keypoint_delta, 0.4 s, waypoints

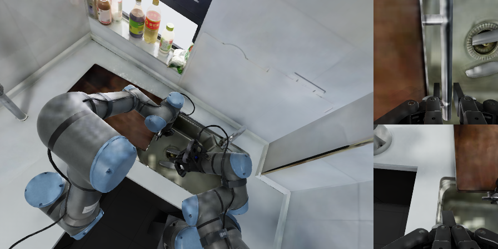R 172 777 210, -55 80 22, 37 0 93, 0. L 141 998 406, -6 99 -14, 91 -1 -41, 18. Camera 1210, 26 87 42, 96 -28 0

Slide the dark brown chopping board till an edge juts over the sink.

R558418514509496535512496523 L480499463506502519508502523
